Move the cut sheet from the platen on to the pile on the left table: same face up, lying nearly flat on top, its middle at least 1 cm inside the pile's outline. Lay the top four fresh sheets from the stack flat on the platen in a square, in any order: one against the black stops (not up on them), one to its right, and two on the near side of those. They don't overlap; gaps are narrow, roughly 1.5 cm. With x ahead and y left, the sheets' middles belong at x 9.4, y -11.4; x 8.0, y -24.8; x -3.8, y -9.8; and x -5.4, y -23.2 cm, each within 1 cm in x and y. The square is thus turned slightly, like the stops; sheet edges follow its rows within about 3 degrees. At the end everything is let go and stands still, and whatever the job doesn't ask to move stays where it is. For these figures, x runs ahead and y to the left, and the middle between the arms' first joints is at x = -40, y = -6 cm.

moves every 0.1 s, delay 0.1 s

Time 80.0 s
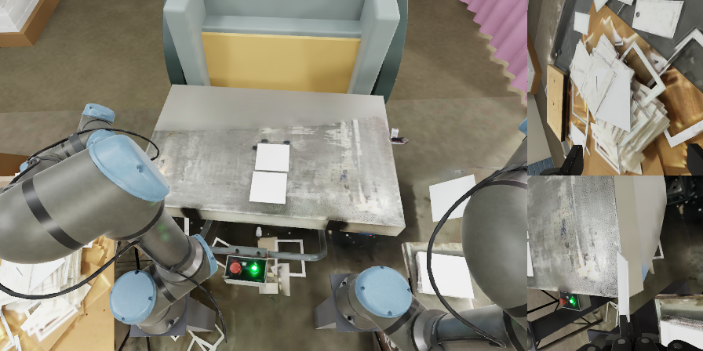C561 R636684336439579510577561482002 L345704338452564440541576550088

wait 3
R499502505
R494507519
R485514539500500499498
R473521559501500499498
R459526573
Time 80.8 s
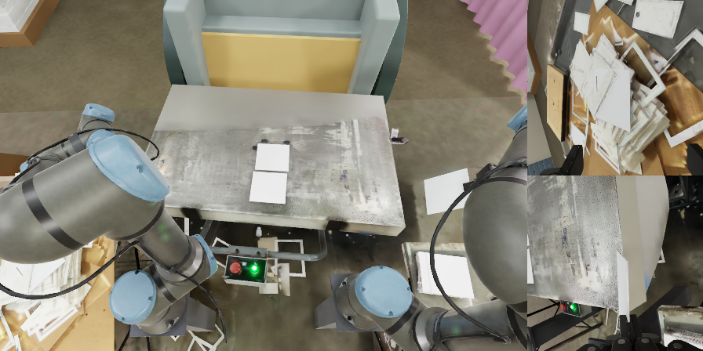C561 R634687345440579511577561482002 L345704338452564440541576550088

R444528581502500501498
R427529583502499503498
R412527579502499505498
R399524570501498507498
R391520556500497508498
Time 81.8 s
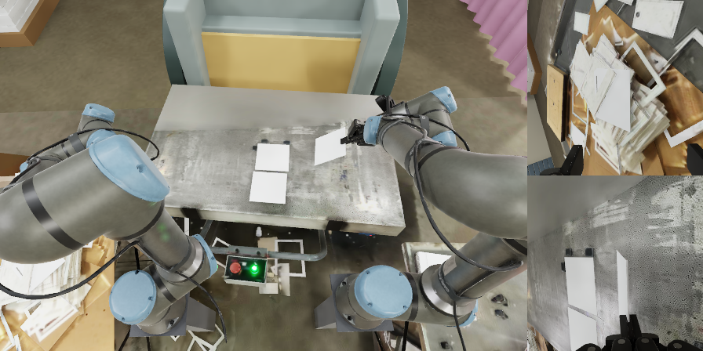C561 R557705396427567507567574489002 L345704338452564440541576550088

R460503496498497504498
R482501498
R496501499
hold
hold
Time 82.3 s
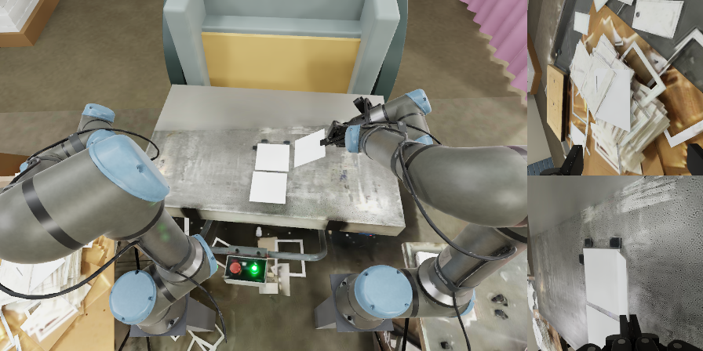C561 R544706396423564503563577490002 L345704338452564440541576550088

hold
R500506499
R500511499
R500515499
R500515499
R501513499500500500514
R502510499500500500505
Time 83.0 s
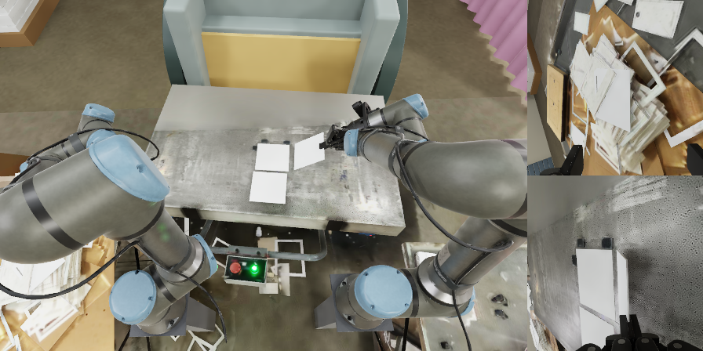C561 R544711396423564503563577490002 L345704338452564440541576550088

R504509499500500500510
R505511499
R506513499500500500510
R506514498500500500505
R505515498500500500510
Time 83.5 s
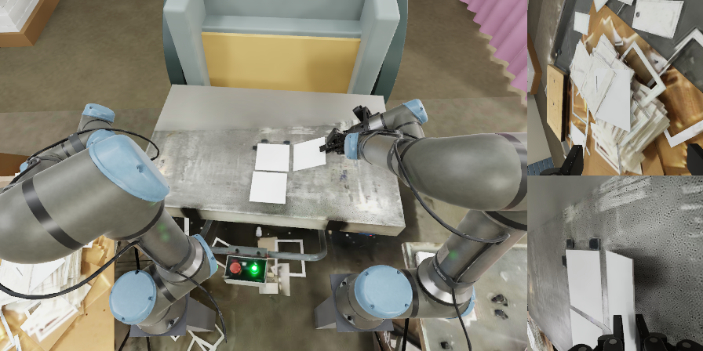C561 R545716395423564503563577490015 L345704338452564440541576550088

R504516498500500500505
R502510499500500500505
R503510499
R503512499
R503513499
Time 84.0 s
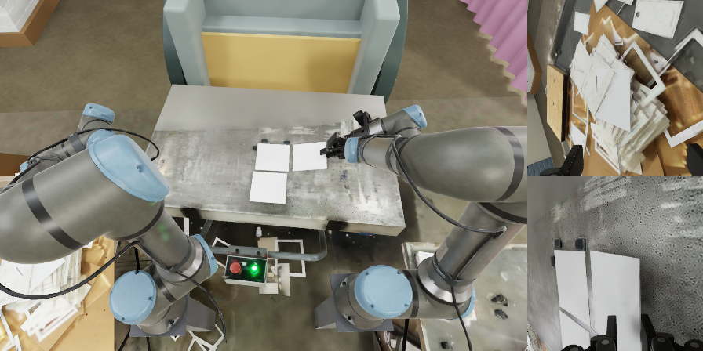C561 R547721395423564503563577489023 L345704338452564440541576550088

R507507499
R511501499
R515500499
R515499499
R528483494
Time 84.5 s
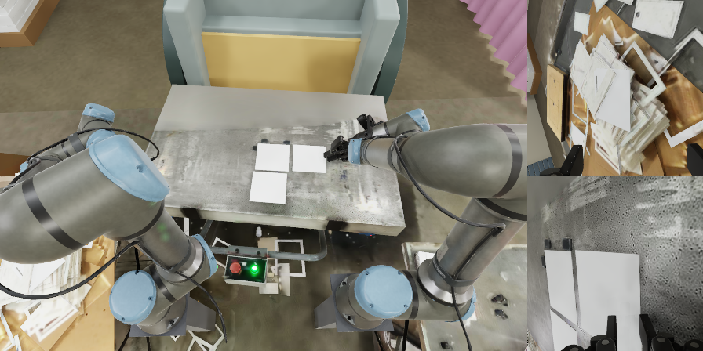C561 R551724394423564503563577489023 L345704338452564440541576550088

R540467489
R550454486
R549454486
R550454486
R549455486
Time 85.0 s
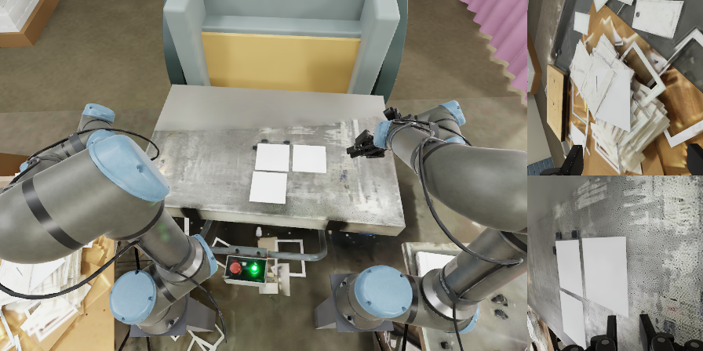C561 R570709388423564503563577489023 L345704338452564440541576550088

R550455486
R549455486
R532471491
R513487496
hold
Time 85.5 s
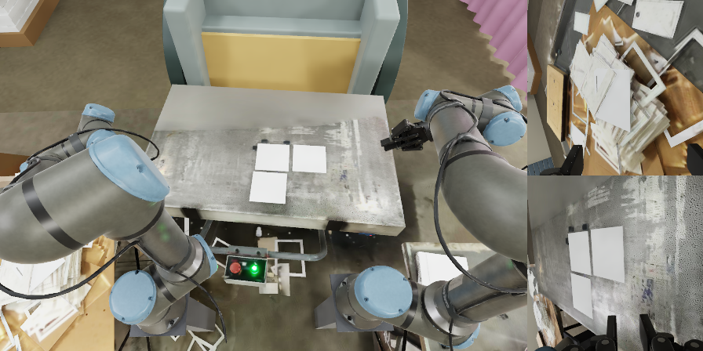C561 R589692383423564503563577489023 L345704338452564440541576550088

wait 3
R506502498
R523510492500501499500
R547521482500502497500
R569532469500503496500
R584539453500502497500
R592543436500502498500
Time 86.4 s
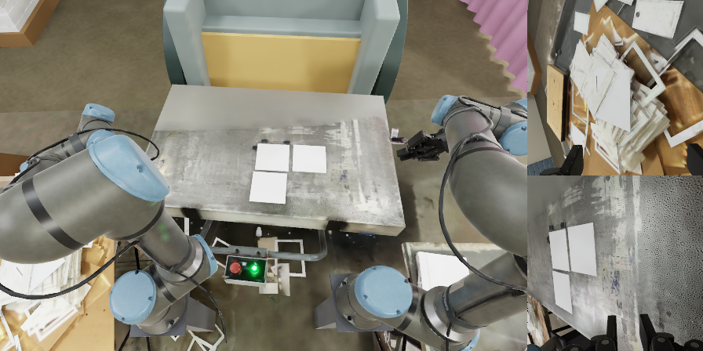C561 R606700375425567505566574488023 L345704338452564440541576550088

R593545419
R587544404500501501500
R576542392501501503500
R561538387502501505500
R545533388503500506500
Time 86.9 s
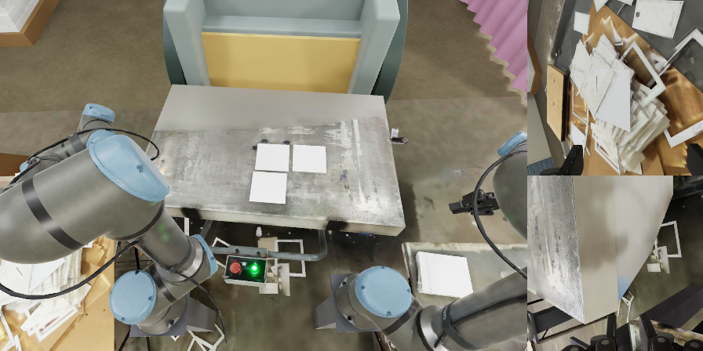C561 R644719334425566507565575487023 L345704338452564440541576550088

R530527397503500507500
R518521411504500507500
R509516432504500506500
R504510457503500504500
R501504481
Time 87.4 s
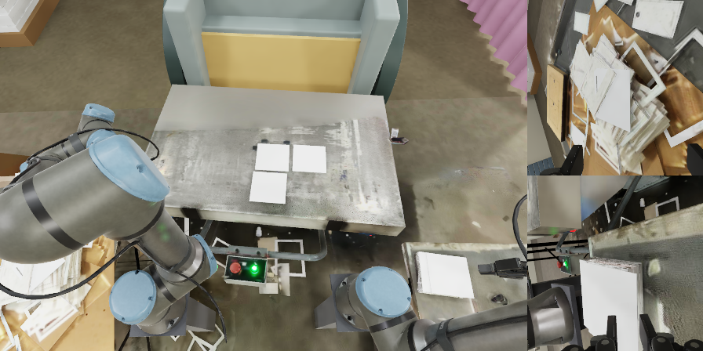C561 R654730294419558511557582492023 L345704338452564440541576550088

R501501495
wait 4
R496504500
R491507500
R487510501
R486509502
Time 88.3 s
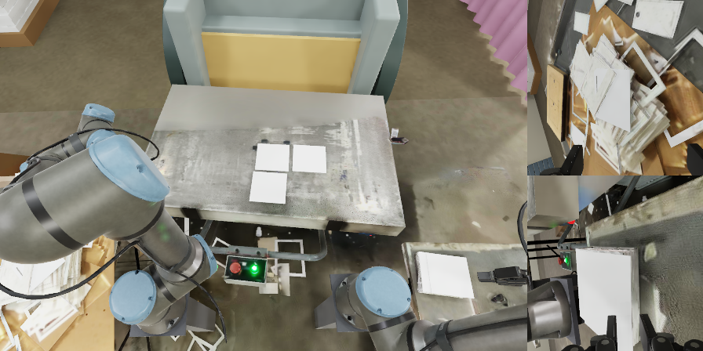C561 R652732291418557511556582492023 L345704338452564440541576550088

R486509503
R486509503
R491506502
R491505501
R490506501
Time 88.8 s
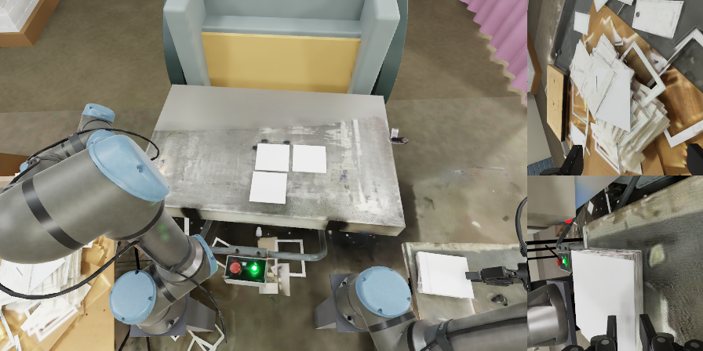C561 R647736292418557511556582492023 L345704338452564440541576550088

R491505502
R496494501
R500482501
R500475500500500499477
R501476501500500499477
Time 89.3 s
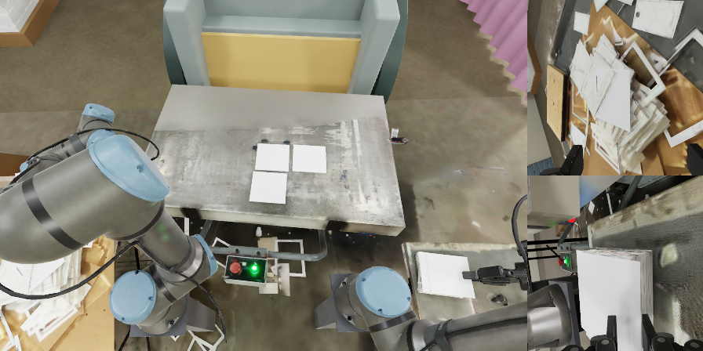C561 R644734292418557511556582492022 L345704338452564440541576550088

R495473501500500500480
R491470502500500500492
R488458513500500500493
R488449524
R486449540496501493500
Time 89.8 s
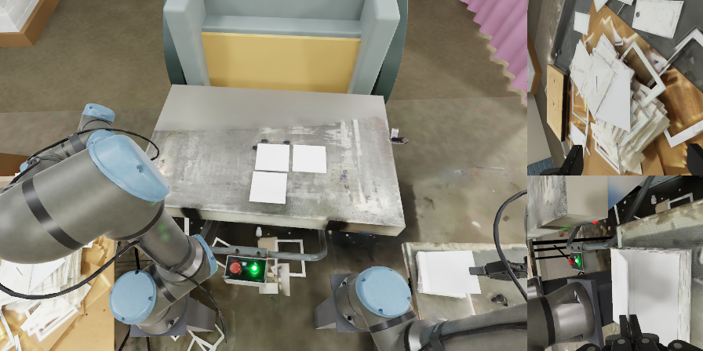C561 R641719294418557511556582492003 L345704338452564440541576550088

R484456547492501485500
R479462551492502481500
R478462550494502482498
R474462549498503487498
R473461549500503489498
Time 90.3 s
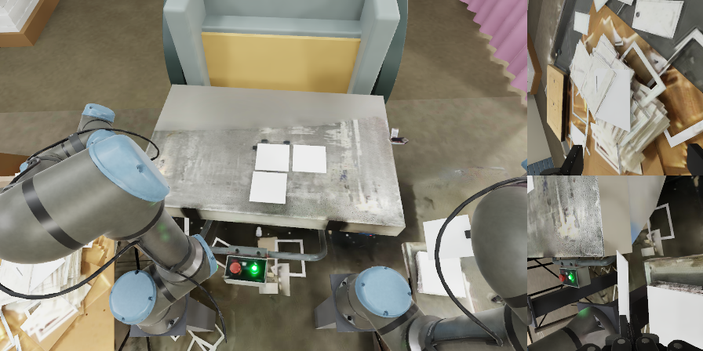C561 R634700315433574507572567483003 L345704338452564440541576550088

R470461547502502493498
R469461546503502495498
R467461545503501498498
R466460544503501499498
R477474528
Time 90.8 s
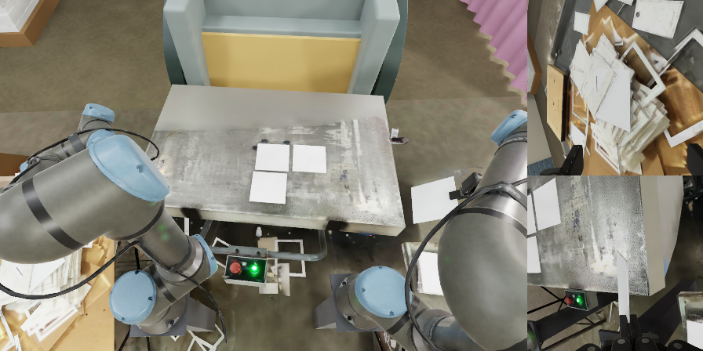C561 R620682336440579511577561483002 L345704338452564440541576550088

R490489511
R500500500
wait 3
R497502503
R491507512
R481515524501500501498
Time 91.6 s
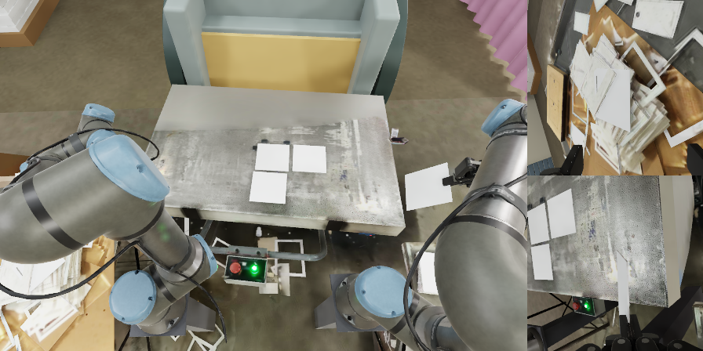C561 R616678342440579511578561483002 L345704338452564440541576550088

R469522536
R456528542502500502498
R444531545501500503498
R432532542501499504498
R423531536501498505498
